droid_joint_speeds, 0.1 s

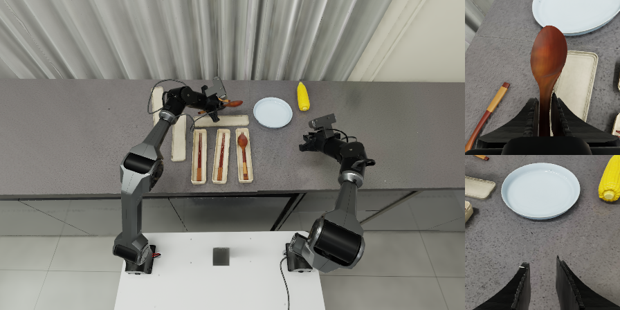R joints -26 73 -57 52 50 -71, 345 -307 136, 73 28 -62, 35 -94 0, 16. L joints -19 123 -121 -29 53 66, 512 0 105, 44 -57 -70, -90 -31 -31, 9. Camera -134 -23 826, 51 -2 -86, -1 -100 2

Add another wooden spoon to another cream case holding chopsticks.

[0.00, 0.00, 0.00, 0.00, 0.00, 0.00, 0.84, -0.41, -0.63, 0.73, 1.09, 0.04, -1.88, 1.00]
